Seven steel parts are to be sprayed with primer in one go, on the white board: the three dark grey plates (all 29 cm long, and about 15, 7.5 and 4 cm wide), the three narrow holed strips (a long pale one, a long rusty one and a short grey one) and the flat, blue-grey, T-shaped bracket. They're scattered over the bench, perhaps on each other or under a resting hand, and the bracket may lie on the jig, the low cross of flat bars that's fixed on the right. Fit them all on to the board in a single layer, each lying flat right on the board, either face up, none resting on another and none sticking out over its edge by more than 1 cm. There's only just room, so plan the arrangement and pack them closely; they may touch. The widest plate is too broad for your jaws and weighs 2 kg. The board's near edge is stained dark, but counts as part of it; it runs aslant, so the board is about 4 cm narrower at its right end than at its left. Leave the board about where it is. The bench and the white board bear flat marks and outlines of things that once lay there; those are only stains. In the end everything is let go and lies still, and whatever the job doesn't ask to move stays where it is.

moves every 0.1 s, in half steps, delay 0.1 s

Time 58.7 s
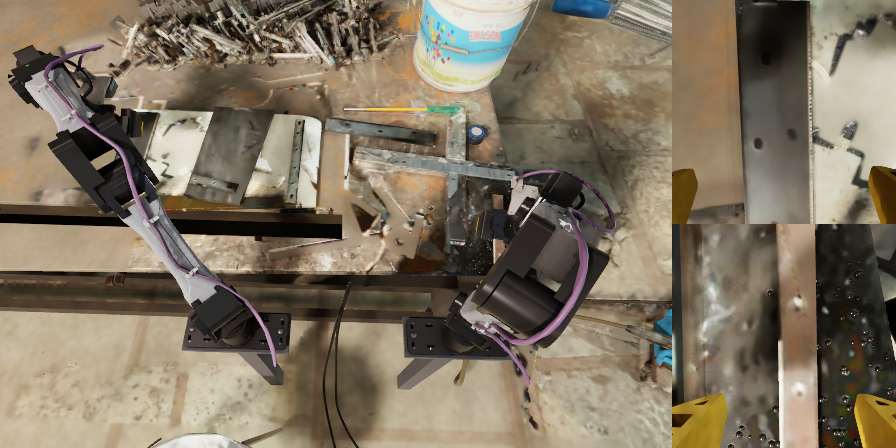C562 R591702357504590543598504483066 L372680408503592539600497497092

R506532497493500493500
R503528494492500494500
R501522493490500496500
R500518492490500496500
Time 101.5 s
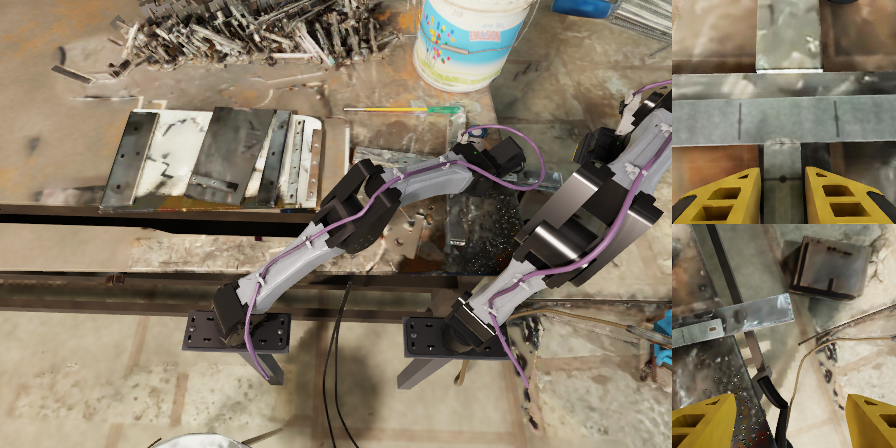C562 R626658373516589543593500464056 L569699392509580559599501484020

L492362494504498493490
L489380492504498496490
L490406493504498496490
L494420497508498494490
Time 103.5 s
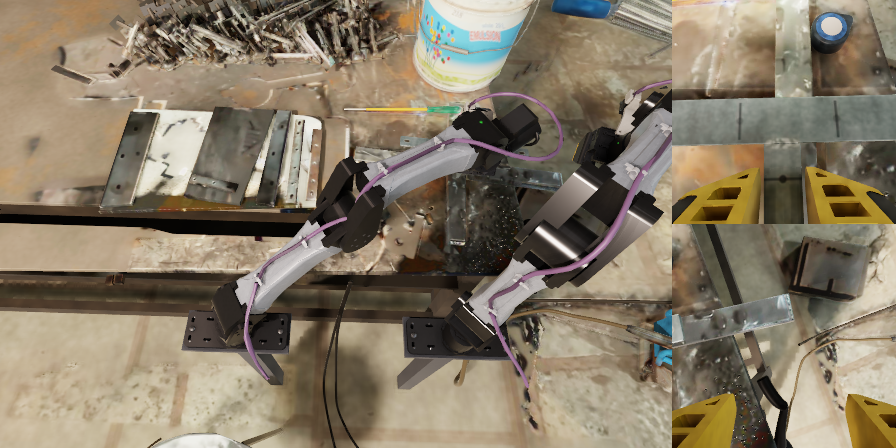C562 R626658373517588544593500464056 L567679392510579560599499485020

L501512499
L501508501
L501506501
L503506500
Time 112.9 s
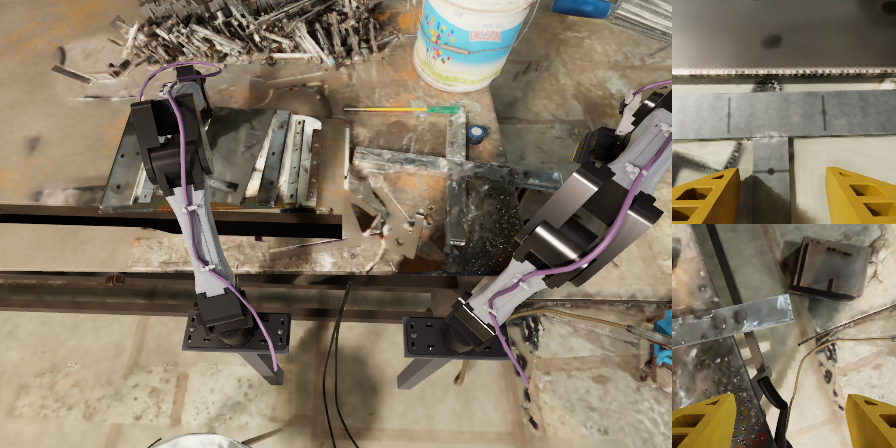C562 R626658373517588544593500464056 L395701411441580503503498600043

L513370487503502503500
L521382473501504501500
L542404455500508497506
L558426442499512493506
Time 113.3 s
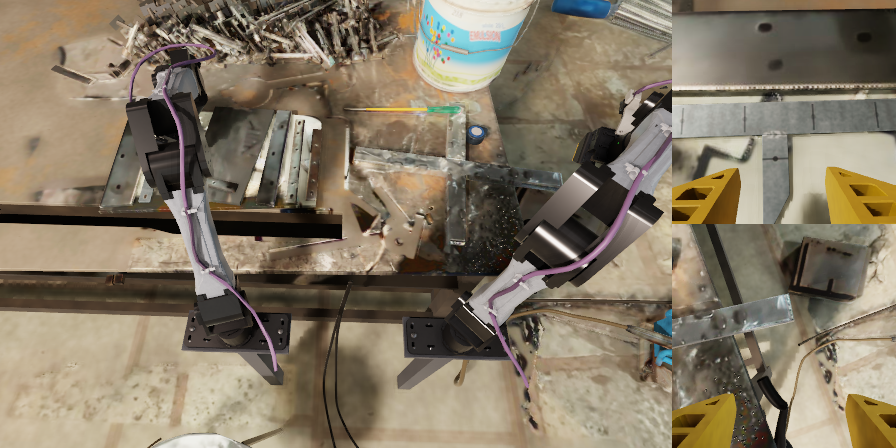C562 R626658373517588544593500464056 L397690410442581505503497600046

L582440424496518487509
L593444418496520484507
L597440422497522483509
L596438429500522483506
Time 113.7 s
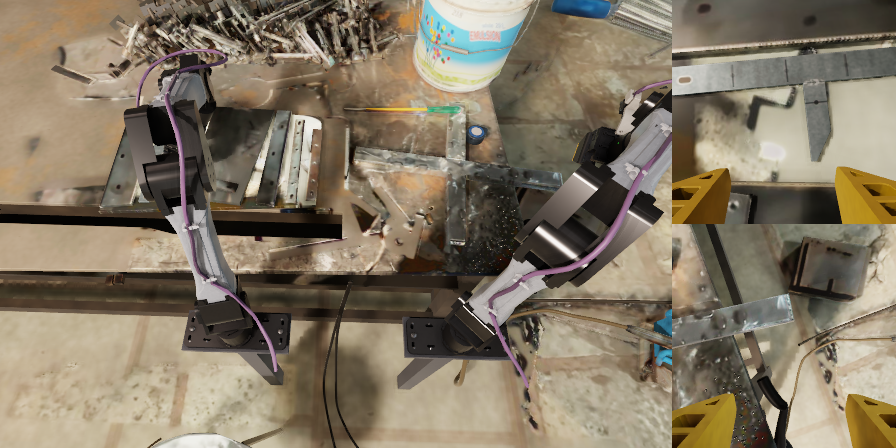C562 R626658373517588544593500464056 L410687398450586506512499599057

L582442438499520484506
L571450443497518486500
L551458455497514492500
L537464460497510494500
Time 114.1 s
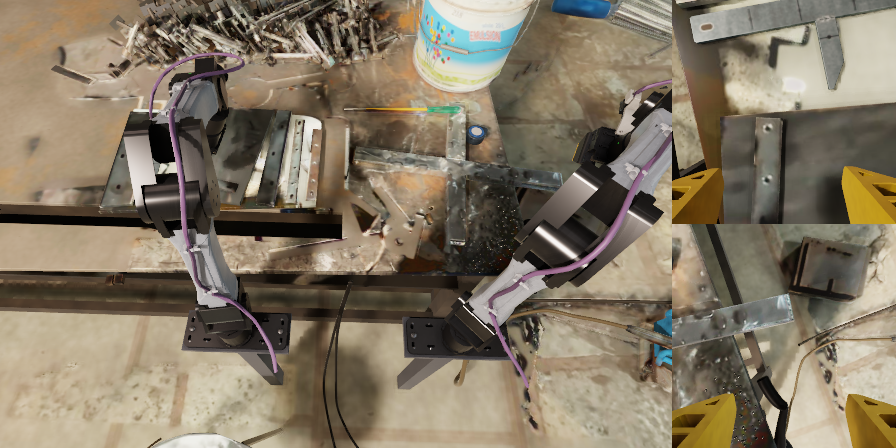C562 R626658373517588544593500464056 L421683391458590511520498598062

L521466473497506497500
L510466479
L506466483
L504464484
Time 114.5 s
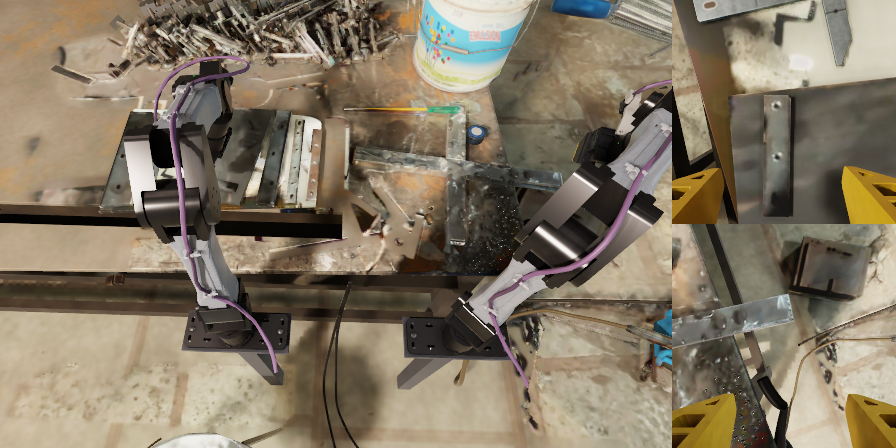C562 R626658373517588544593500464056 L424683389460591510522499598062

L503464486
L503464486
L501466490
L500474494
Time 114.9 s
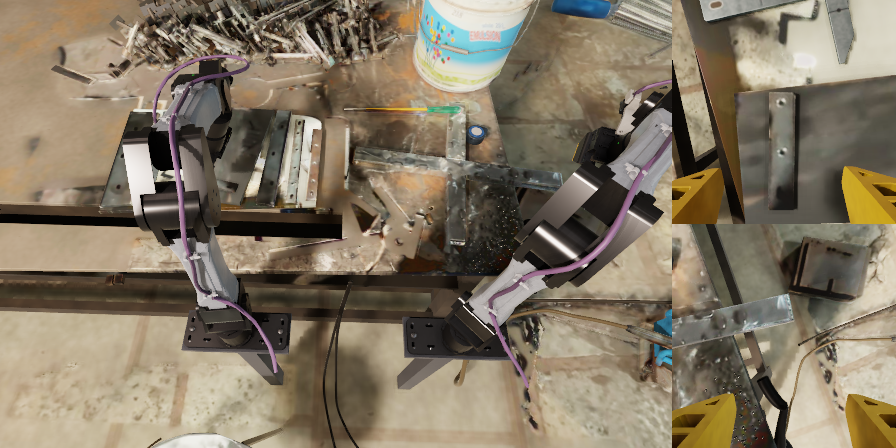C562 R626658373517588544593500464056 L424681387461591510522499598062

L497484500
L497492506
L497492508
L497494508
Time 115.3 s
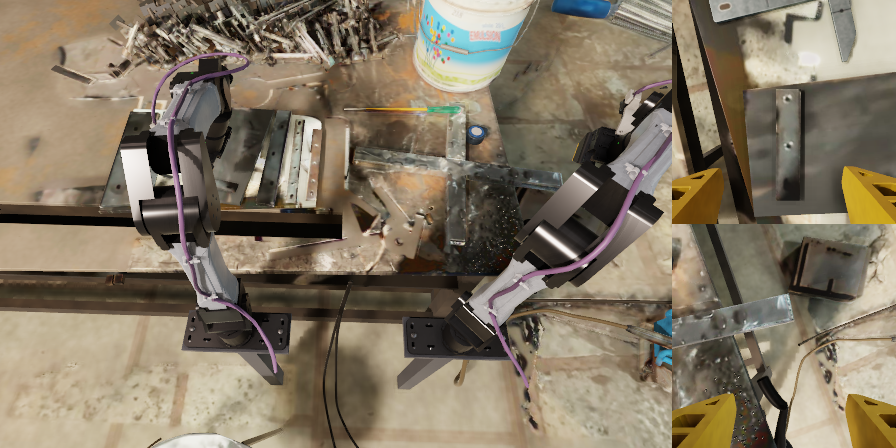C562 R626658373517588544593500464056 L425679386461591510523499597062

L494496506
L494498503
L494500503
L496500501
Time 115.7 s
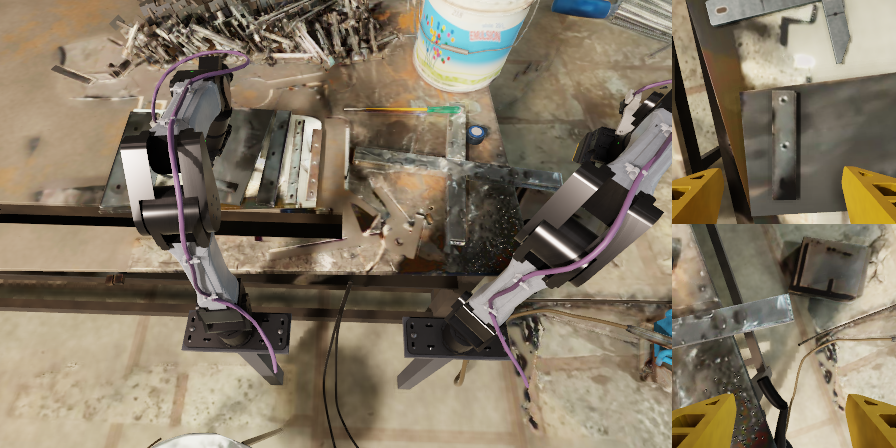C562 R626658373517588544593500464056 L425679387460591511523499597062

hold
hold
hold
hold
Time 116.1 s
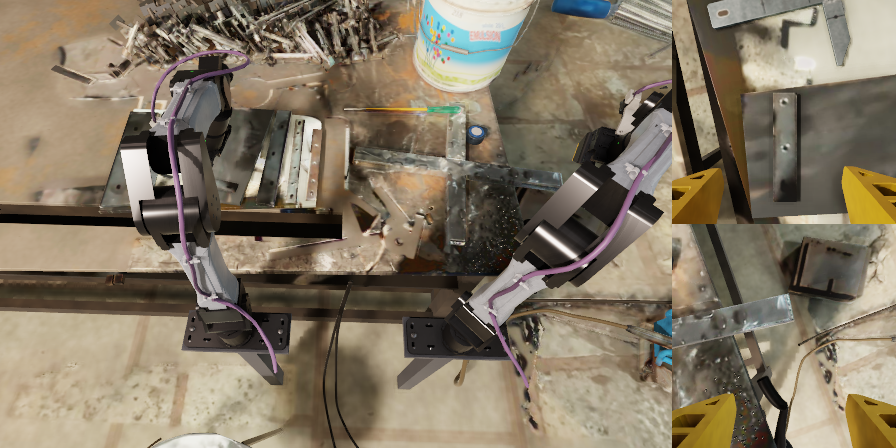C562 R626658373517588544593500464056 L424679387460591511523499597062

L500512503
L500522503
L500550506
L500578506
L501602504
L503612506
L503604508
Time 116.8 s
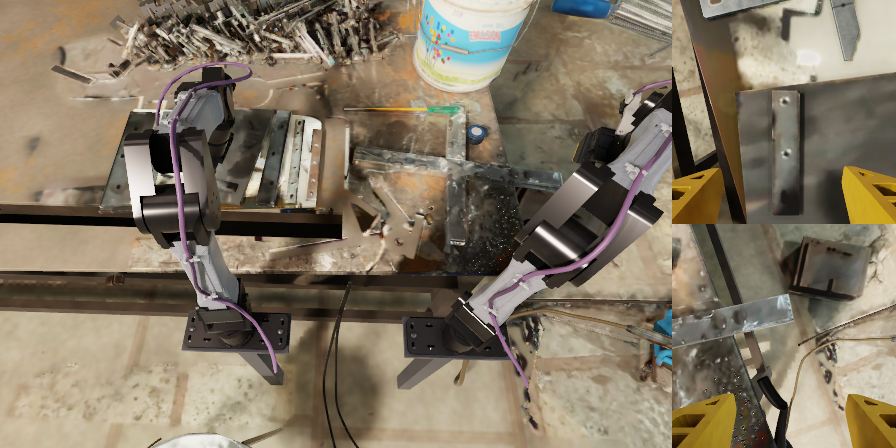C562 R626658373517588544593500464056 L424688387459591510523499597062

L503588508
L504570507
L506562500499500499500
L508554494
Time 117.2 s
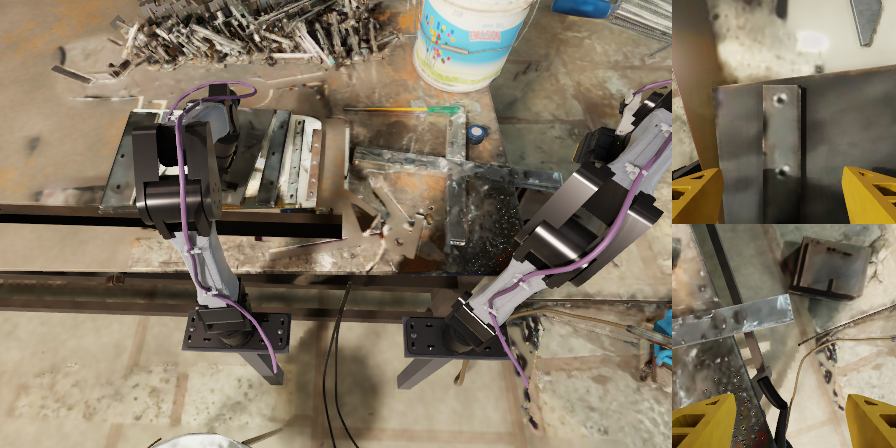C562 R626658373517588544593500464056 L424696388459591511523498597062

L508550489493502496500
L508542489493500496500
L508538489493500496500
L507538487493500496500
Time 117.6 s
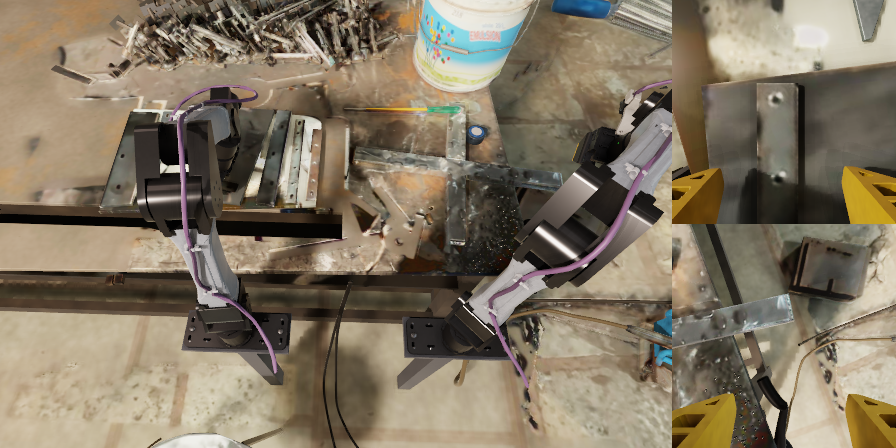C562 R626658373517588544593500464056 L424698388459591511523498597062

L507536487493500496500
L507536487494500497500
L508532489494500497500
L507520493
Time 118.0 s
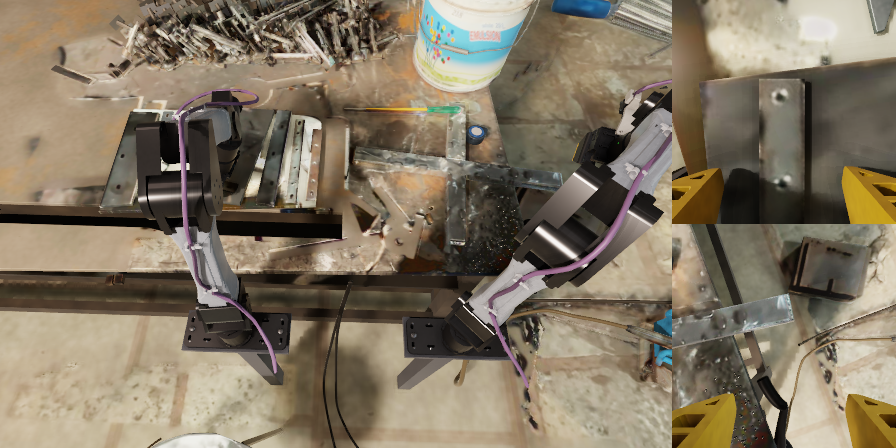C562 R626658373517588544593500464056 L424700387459591510523500597062

L507514496
L506514494
L506514494497500497460
L506514494497500497460
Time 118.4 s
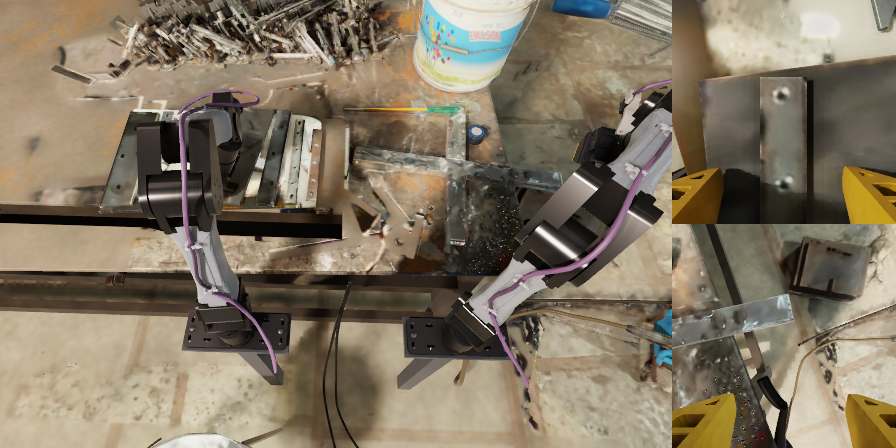C562 R626658373517588544593500464056 L424700387459591510523500597045

L508512494497500494460
L508510494497500494475
L508510494497500494476
L508510494497500494476
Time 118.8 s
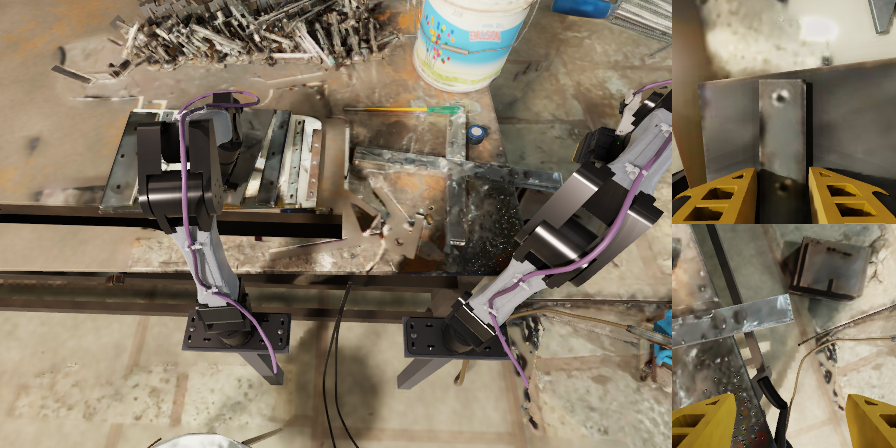C562 R626658373517588544593500464056 L424700387458590510523500597024

L508510494497500494476
L506502494
L504494496499500499490
L501472499
L497452500501500501490
L500432500
L500414503503500500490
L500410508507500499490
L501412507510500499490
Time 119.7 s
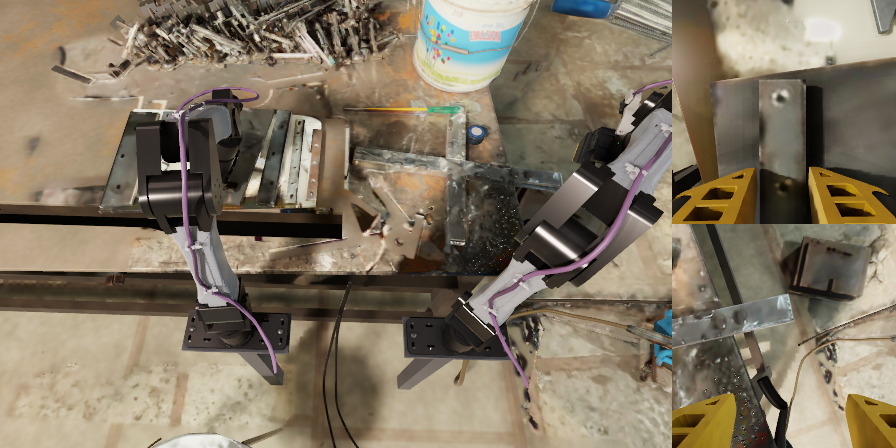C562 R626658373517588544593500464056 L424697387459591508523502597024

L500426503508500500490
L499438501507500501490
L497444503508500503490
L497446506510500501490
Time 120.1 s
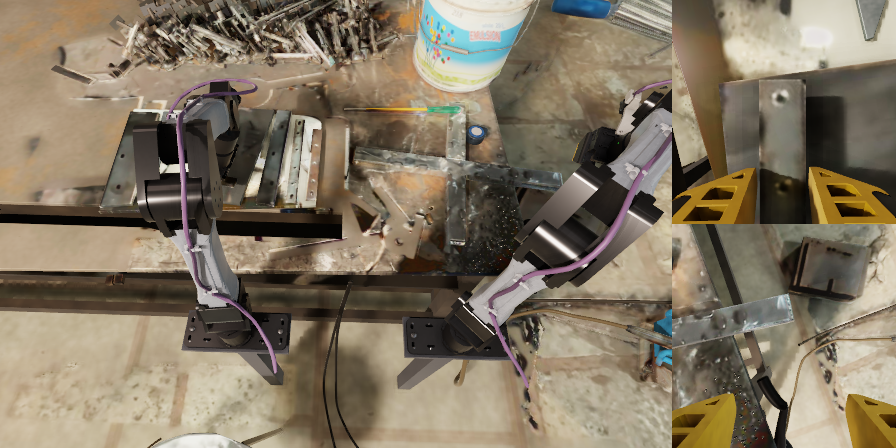C562 R626658373517588544593500464056 L425694387460591507523503597024

L497446508511500503490
L497446508511500503490
L496450510511500503490
L497468506507500501490
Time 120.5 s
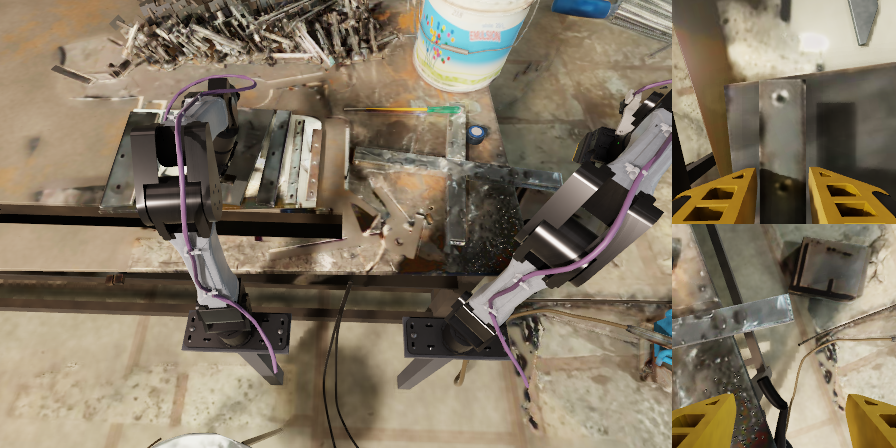C562 R626658373517588544593500464056 L425689388460591511523499597024

L497488500
L497502497
L497504497
L497504500
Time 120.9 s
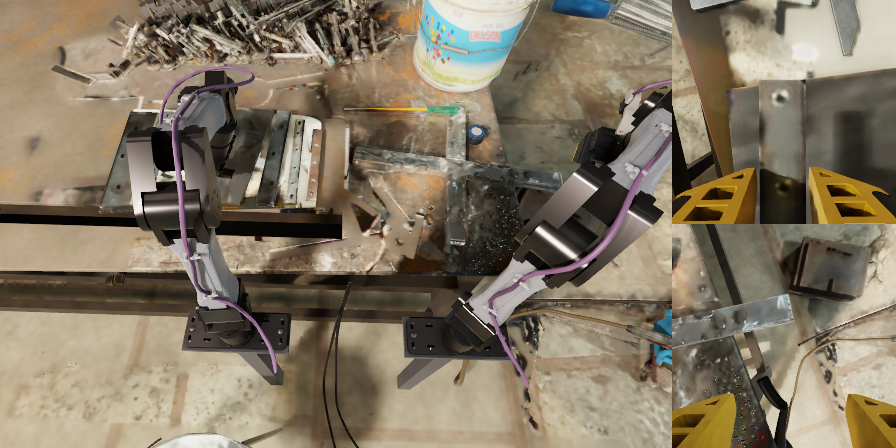C562 R626658373517588544593500464056 L425687387460591511523498597024

L496504501
L497504503
L499504501
L499504501
L499504501
L499504501
L499504501
L499504501
L499504501
L500504503
L499504501
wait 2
L496502501500504500490
L494502500499508501490
L489502500499518501490
L483500500500526500490
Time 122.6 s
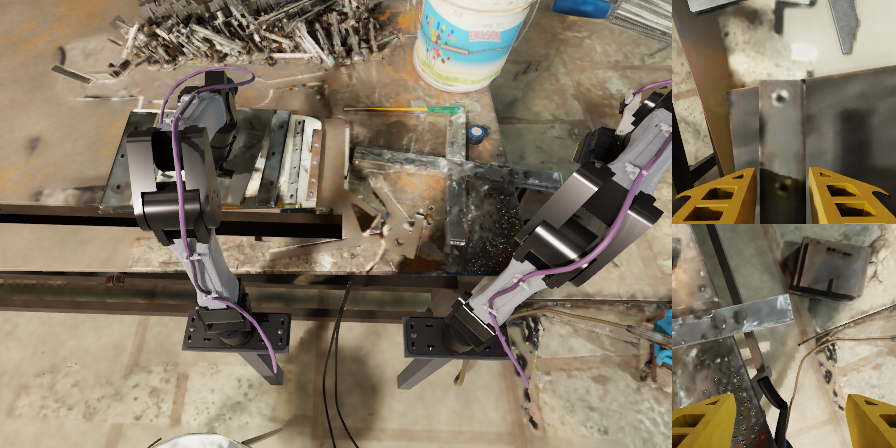C562 R626658373517588544593500464056 L425687388460591512528500596024

L473500499500540500490
L470494499501550499490
L467482504506564497490
L465474513510574496490
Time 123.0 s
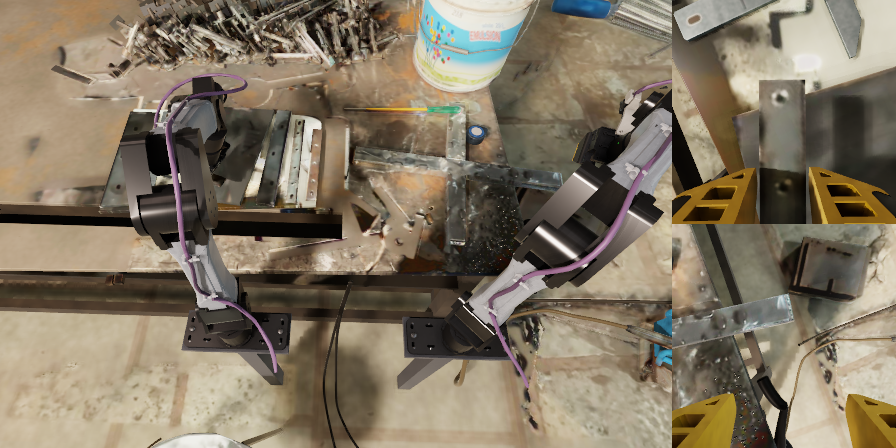C562 R626658373517588544593500464056 L418689386461591515545505589024

L466474517510584496490
L467478518510588496490
L472478523510594496490
L475478523511596497490
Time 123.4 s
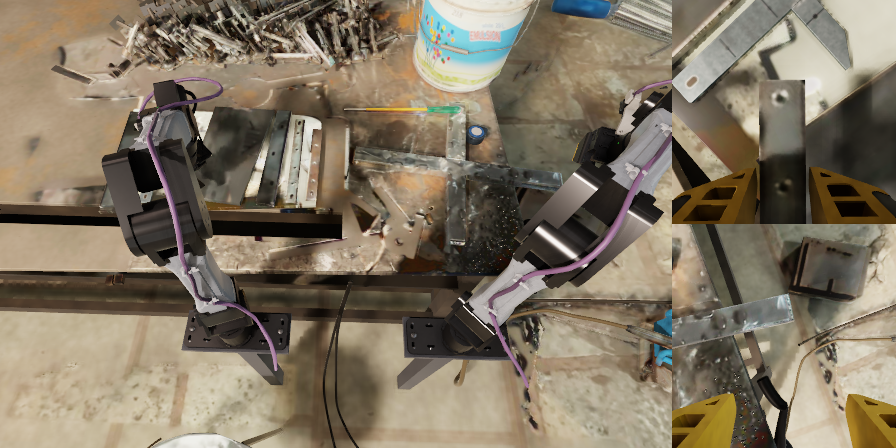C562 R626658373517588544593500464056 L409688385471592525573504568024

L476474524513596496490
L479472527514596497490
L482468530516590496490
L484468535516586496490
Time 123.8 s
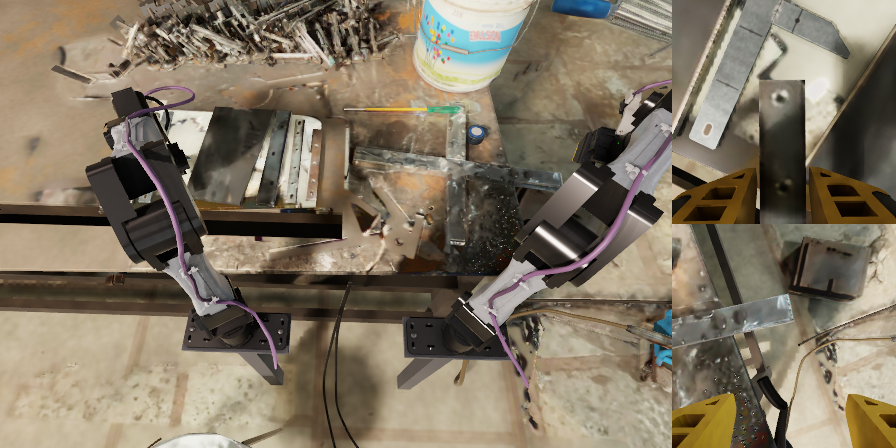C562 R626658373517588544593500464056 L402686385483592534594504535024

L493478530513574493490
L503490520508564492490
L513492513507550490490
L516490513508540489490
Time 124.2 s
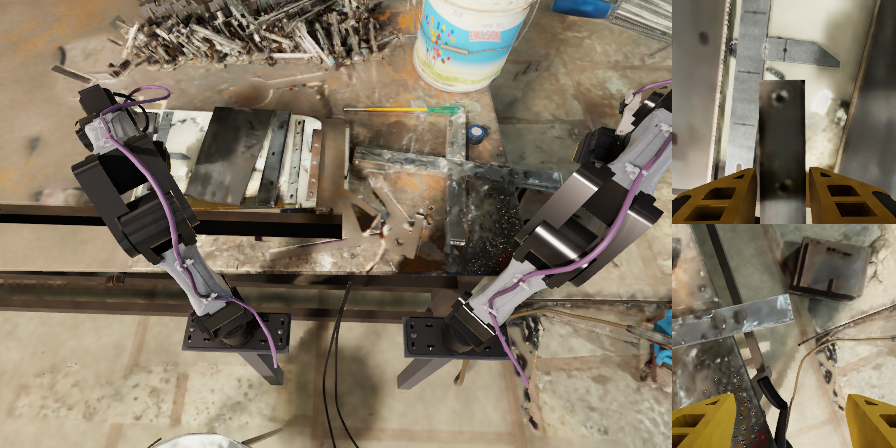C562 R626658373517588544593500464056 L397685387493592538600505507024

L518488513508526489490
L518488513508518489490
L518490513508512489490
L517490511508508489490
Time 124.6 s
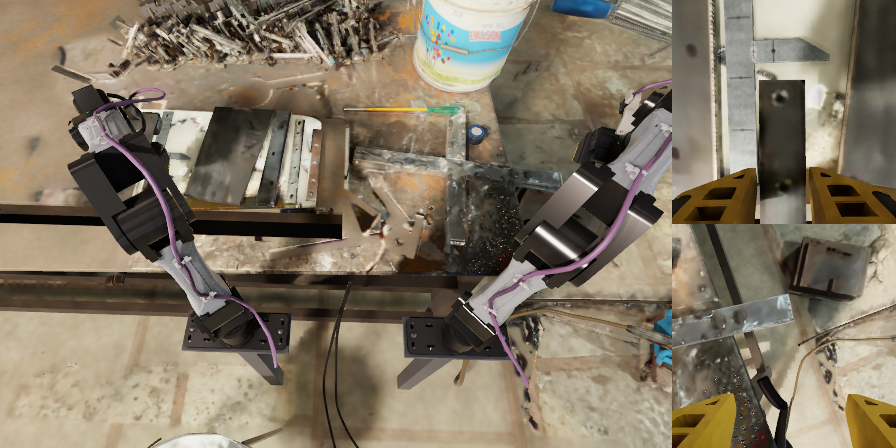C562 R626658373517588544593500464056 L397685387496592539600505498024

L516490513510506487490
L514490511508504489490
L510492510506502492490
L508496506506502494490
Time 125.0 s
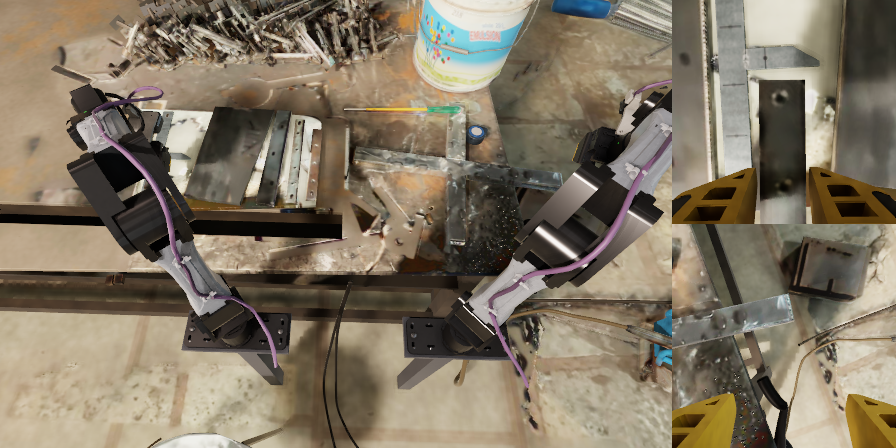C562 R626658373517588544593500464056 L399684388500591541600502496024

L506500503
hold
hold
hold
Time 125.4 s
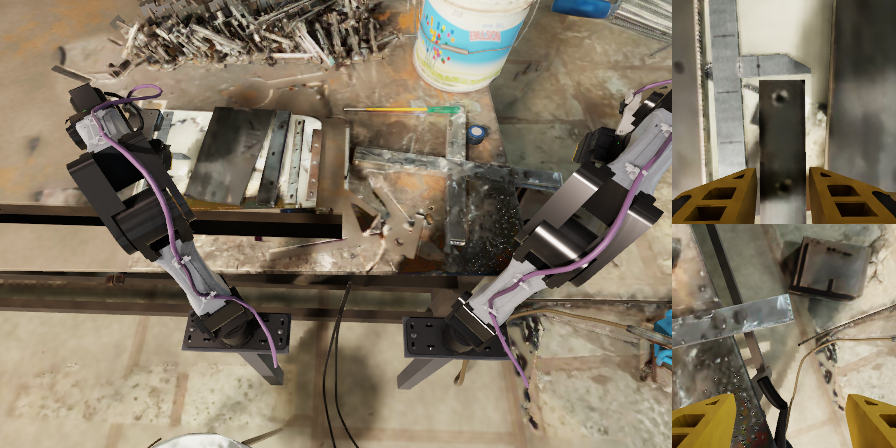C562 R626658373517588544593500464056 L399683389502590543600500495024

L497502497
L499504499
L500502497
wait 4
L497496503
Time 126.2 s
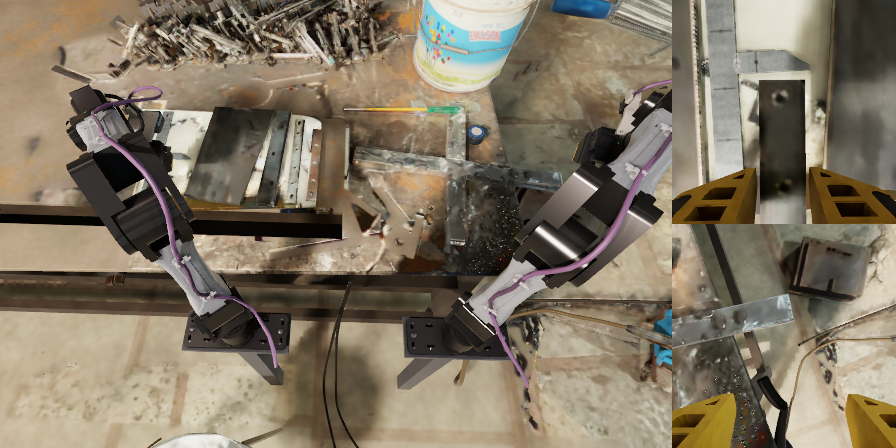C562 R626658373517588544593500464056 L400684389503591542600499495024

L497496503
L497498503
L499498501
hold
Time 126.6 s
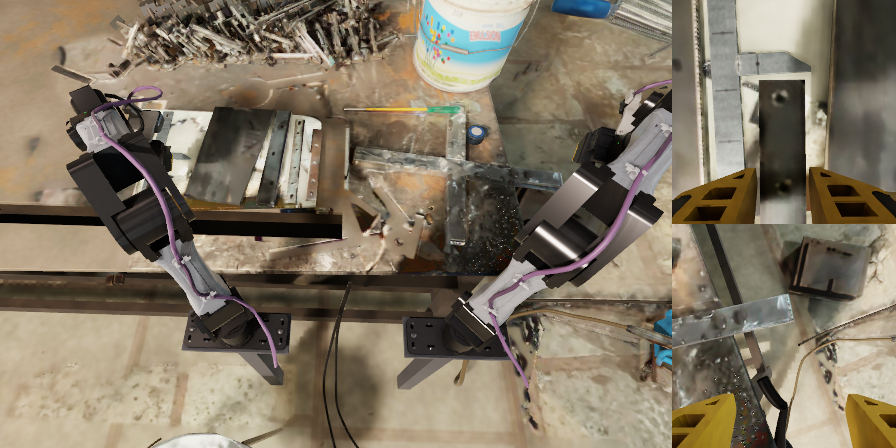C562 R626658373517588544593500464056 L399684389502590543600500495024

hold
hold
L499506499
L500514500
L500534500
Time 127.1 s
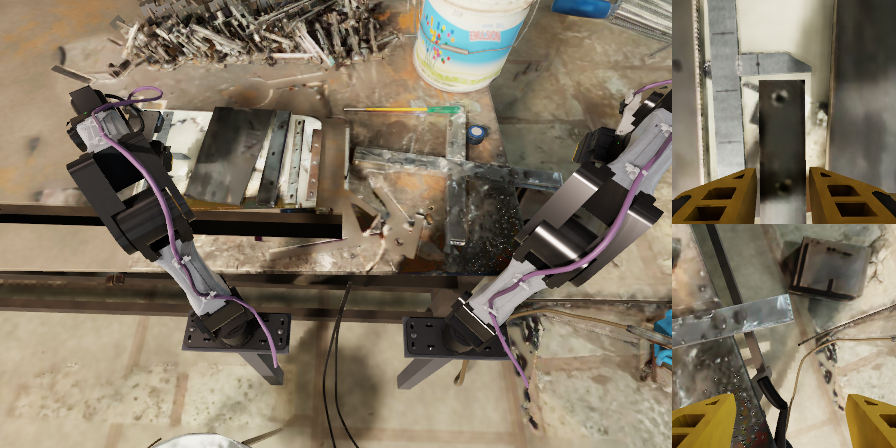C562 R626658373517588544593500464056 L400685389502590543600500495024

L499552501499500501490
L496568504
L493576507499502501490
L492576508
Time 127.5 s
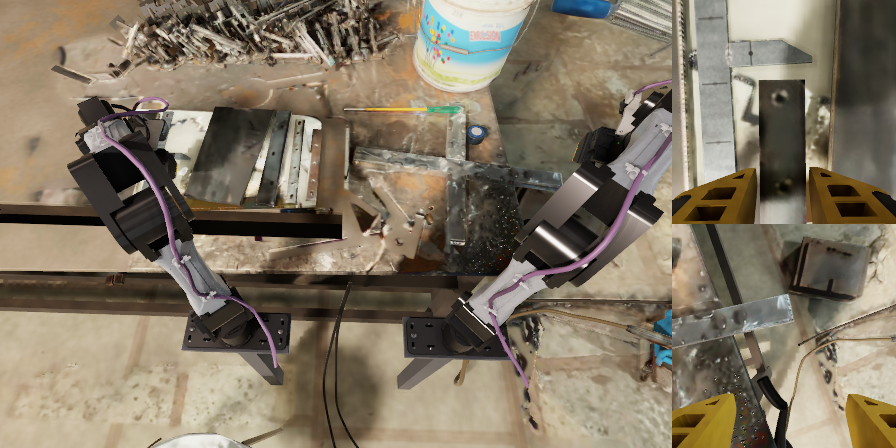C562 R626658373517588544593500464056 L400692388502590543600500495024

L493572507
L494556506
L496546504499502501490
L496536501
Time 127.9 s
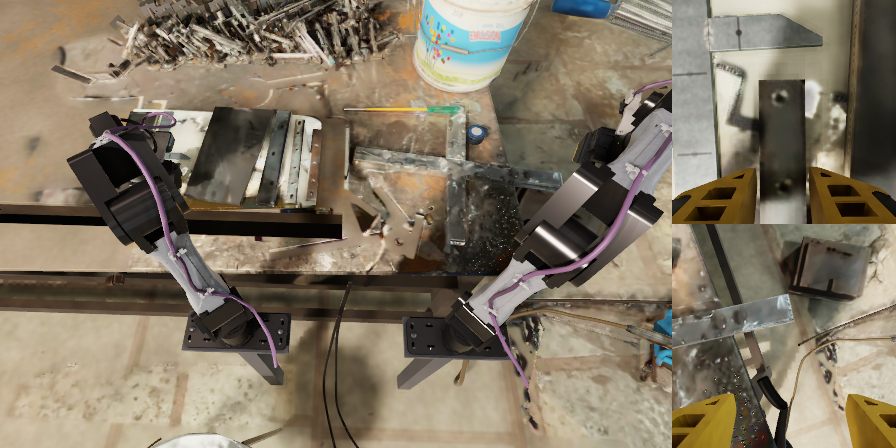C562 R626658373517588544593500464056 L400700388502590543600500495024

L497532500
L500526497
L500524497493502499490
L500522497493502499490
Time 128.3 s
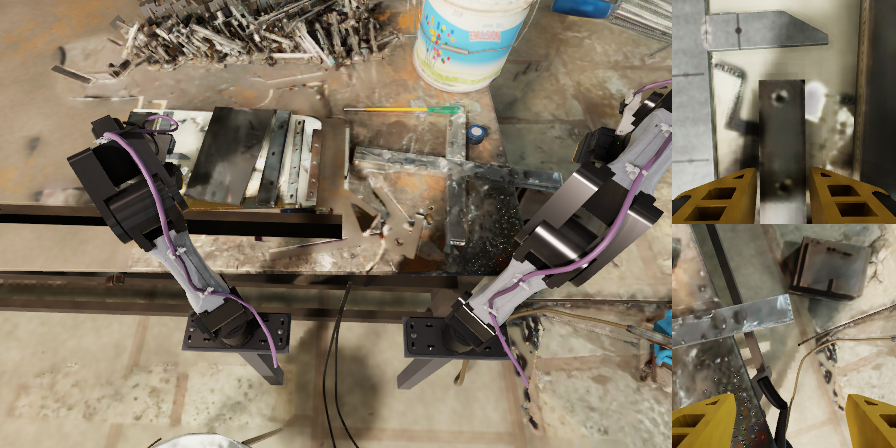C562 R626658373517588544593500464056 L400701389502590544600500495024

L500522497493502499490
L500518497494502500490
L499514499
L497506500
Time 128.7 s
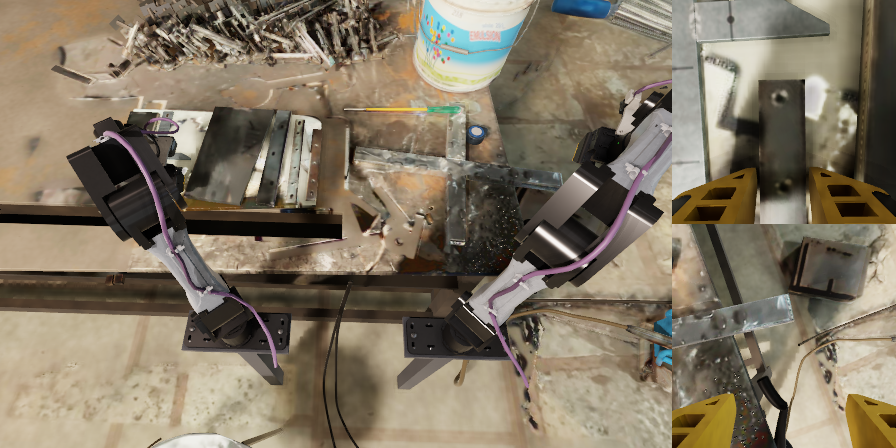C562 R626658373517588544593500464056 L400703388503591542600499494024

L497506500
L499506499
L497506497
L497506497497500500514
L497506497497500500509
L500504497499500499507
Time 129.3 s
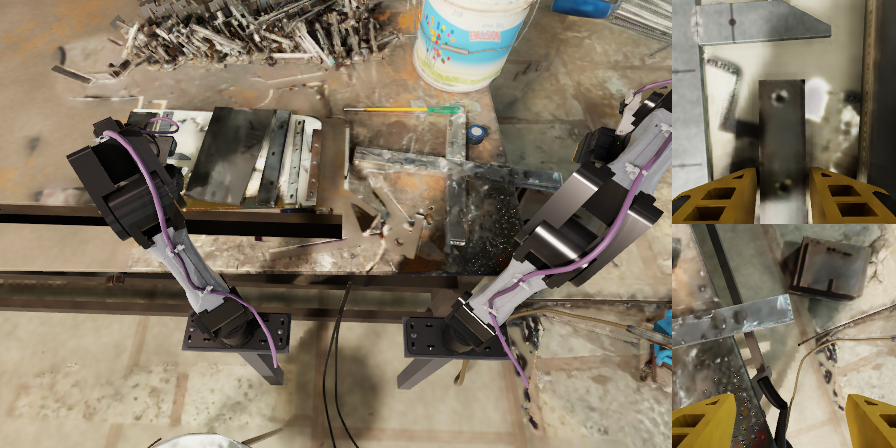C562 R626658373517588544593500464056 L399703389502591542600501494034

L506506494
L506506494
L506506494
L506492497
L504476499
L504450499
L503422500
L503398503503500500500
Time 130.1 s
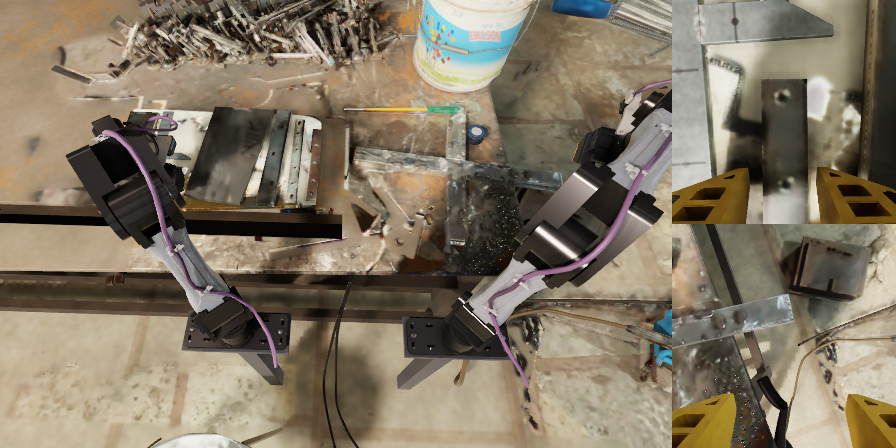C562 R626658373517588544593500464056 L399702389503592540600499494033

L506380500
L516370499507500501500
L524366496508498503500
L540368494510498501508
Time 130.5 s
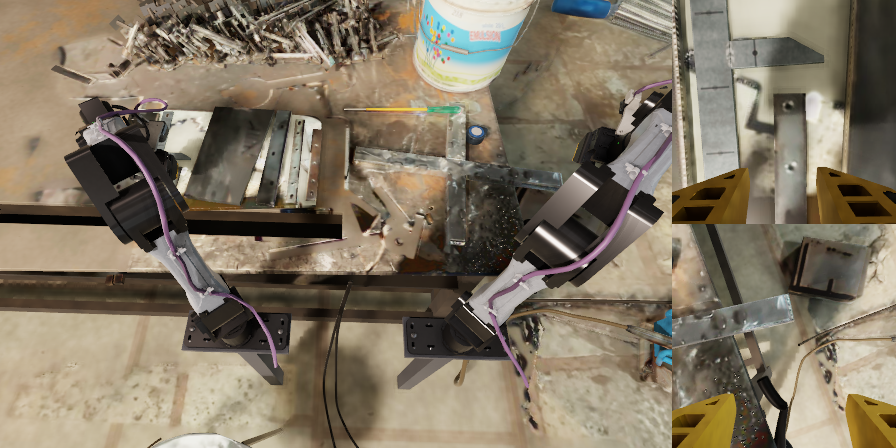C562 R626658373517588544593500464056 L398689390503591541600500494033

L555370493508496500508
L566354493508494500512
L572338493510492499508
L571334491510490499511
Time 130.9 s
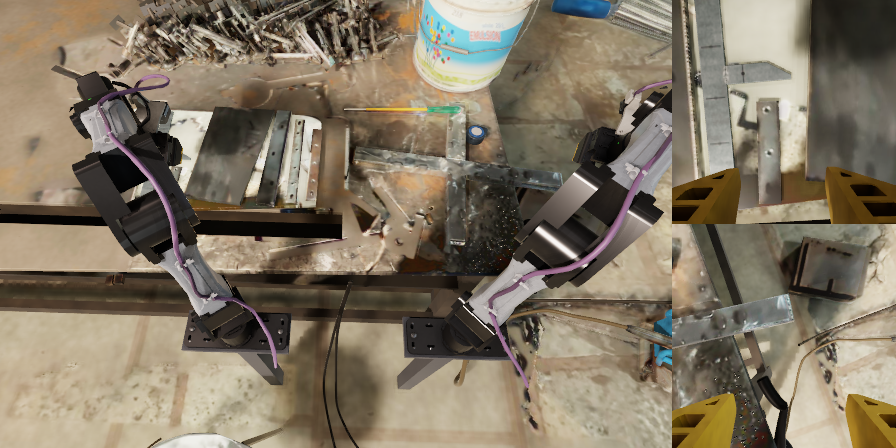C562 R626658373517588544593500464056 L406674391503591542600501492047

L569340487510490499507
L562366480507488496508
L555388473504488496505
L542412472504488496500
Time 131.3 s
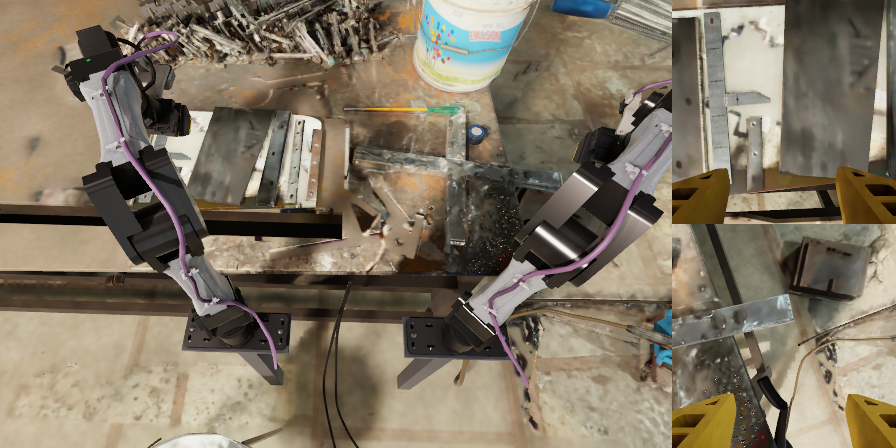C562 R626658373517588544593500464056 L414655393502589545600501493057

L532424473504490499500
L524438476507492499500
L518446479507494499500
L514452480508494500500
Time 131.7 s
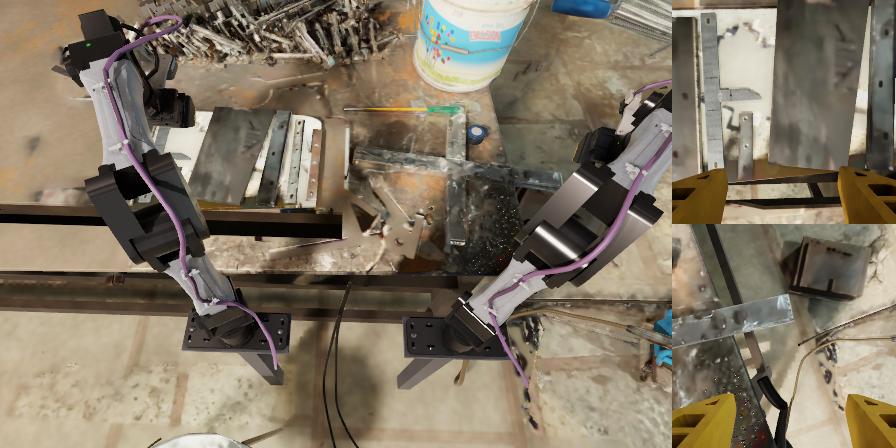C562 R626658373517588544593500464056 L417652392502590543600500495057

L514452483510494501500
L511452486510496501500
L513452487511496503500
L511454489511496503500
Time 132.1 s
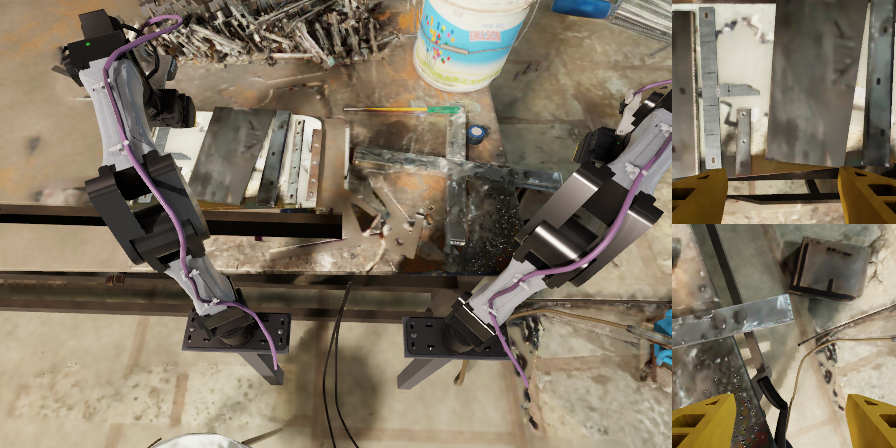C562 R626658373517588544593500464056 L417650391502590544600499497057

L508466492510498501500
L503484497
hold
L499510501
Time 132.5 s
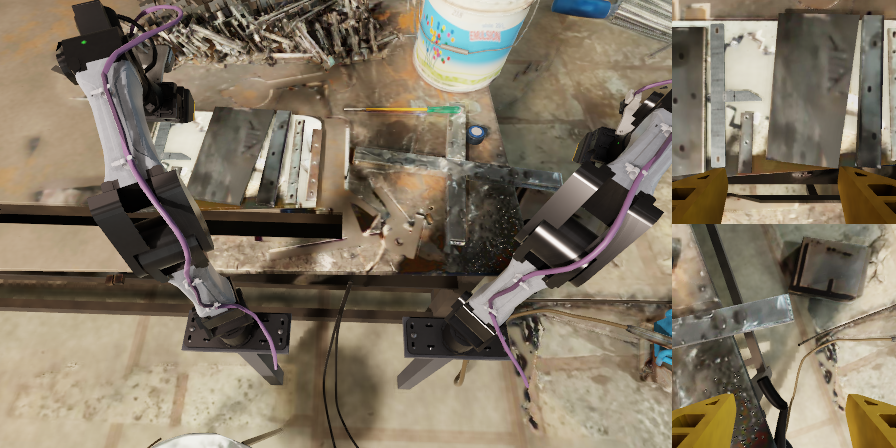C562 R626658373517588544593500464056 L419645389500588548600501498057

L500510503
L500510503
L499510501
L499510501
L500508503
L500510503
L500508503
L500508503
L500508503
L500508503
L500508503
L501504501
hold
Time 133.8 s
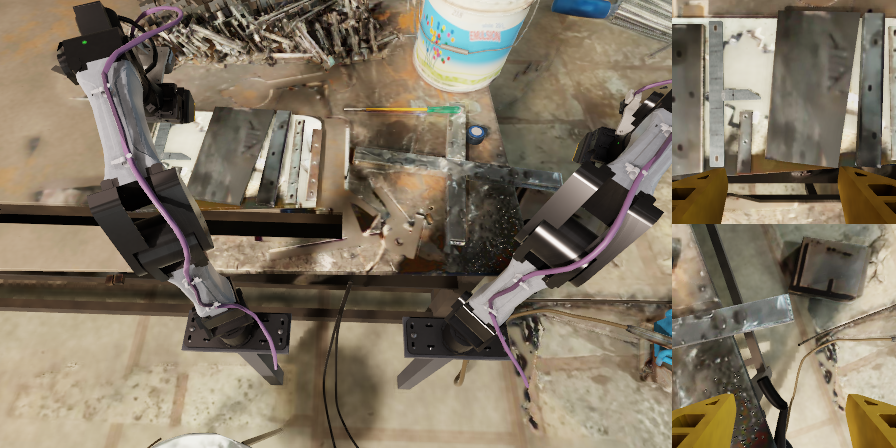C562 R626658373517588544593500464056 L419646389501588547600500498057

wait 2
L503506511
L504512521
L507528547
L513540569
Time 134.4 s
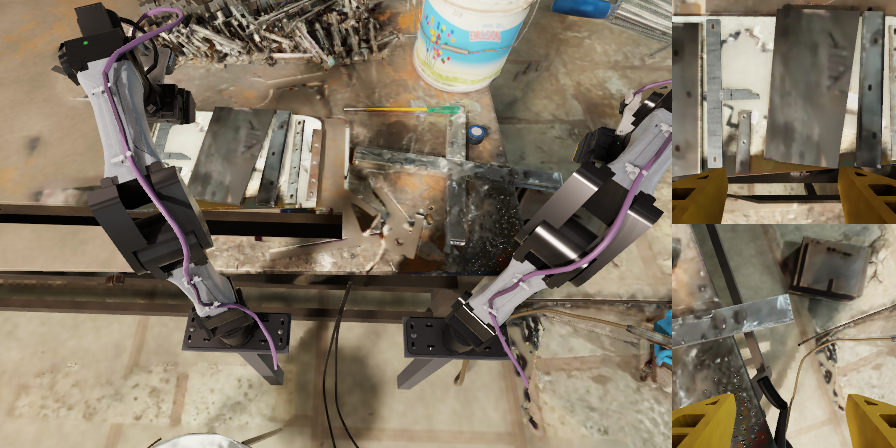C562 R626658373517588544593500464056 L419648391502588547600500497057

L517556599504500501505
L516566617506498503505
L513570632507496504500
L509568639510494507500
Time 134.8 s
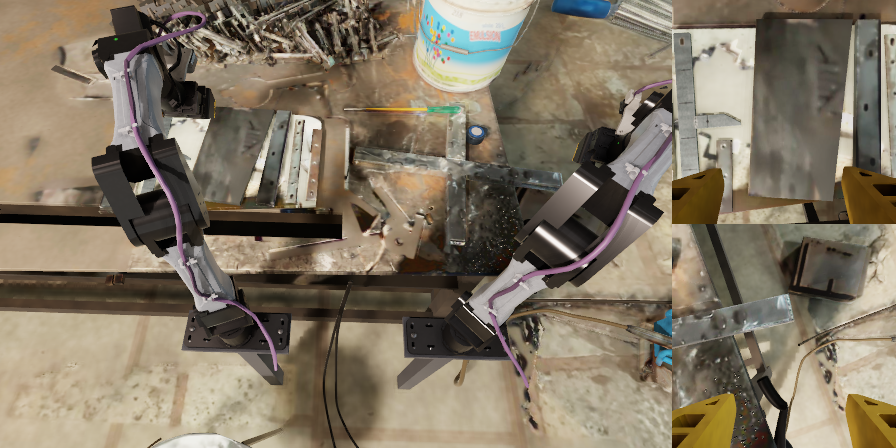C562 R626658373517588544593500464056 L425661406507590543600495493062

L504556646514492508500
L503542653520492511500
L503538653520492511505
L506542653518492510505
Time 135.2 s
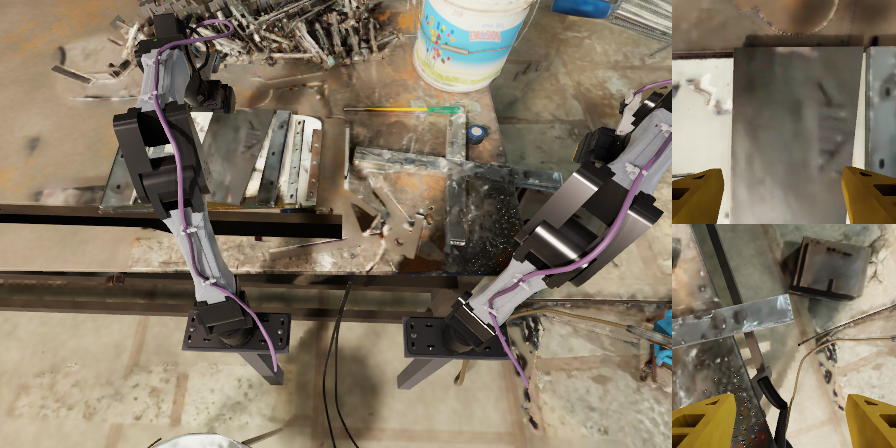C562 R626658373517588544593500464056 L429676426508589544600495492064

L506548644516492510505
L506552636513492510500
L503552613508492508500
L500550596506492508500
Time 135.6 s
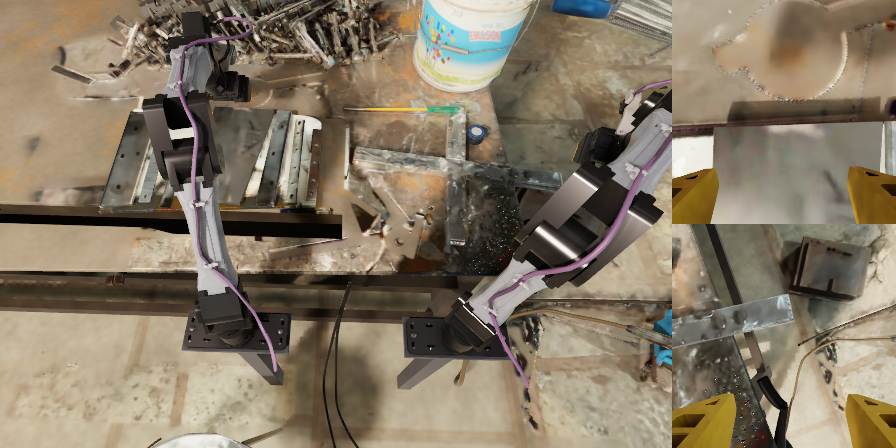C562 R626658373517588544593500464056 L432688447508588548600496491068

L496548561503492508500
L494548534497492508500
L493546513496494507500
L492538514499494507500
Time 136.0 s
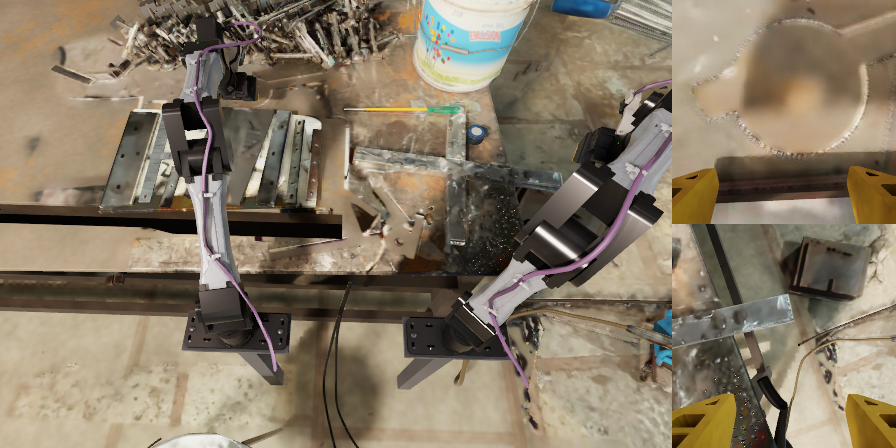C562 R626658373517588544593500464056 L433698455507588547600496492068

L490528510500494508500
L490524513501494507500
L492522511501494507500
L492524508501494507500
